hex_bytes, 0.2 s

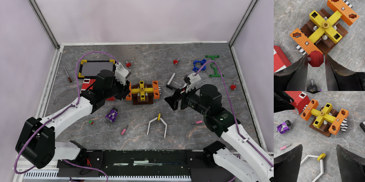R 133 742 407, -64 31 70, 77 28 57, 60. L -77 809 482, 57 54 62, 75 -3 -66, 28. Camera 956, -3 86 50, 100 3 0

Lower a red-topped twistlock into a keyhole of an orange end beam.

8008008008008008004A06D983480F7E57B67FED41
